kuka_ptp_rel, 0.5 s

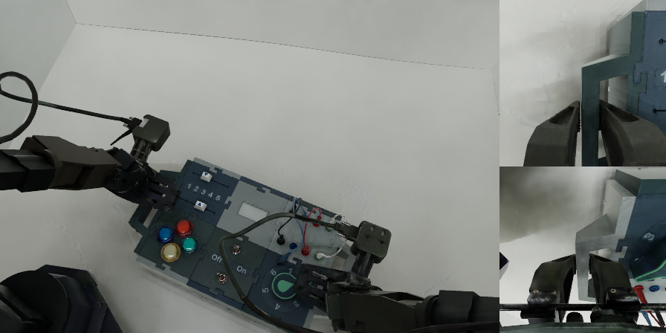R joints 73 -8 69 -31 35 117, 100 -159 71, 25 -8 -96, 30 95 0, 14. L joints -25 -3 59 8 19 -16, 242 194 72, 24 -7 -97, -30 -96 0, 14. Camera -22 -22 750, 45 5 -89, 12 -99 0

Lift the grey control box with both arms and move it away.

R: PTP_REL {A1 0.62, A2 -10.16, A3 -2.74, A4 6.83, A5 11.72, A6 -8.42}
R: GRIP(0.0)
L: PTP_REL {A1 -0.27, A2 -8.38, A3 -2.00, A4 -2.94, A5 10.30, A6 3.10}
L: GRIP(0.0)
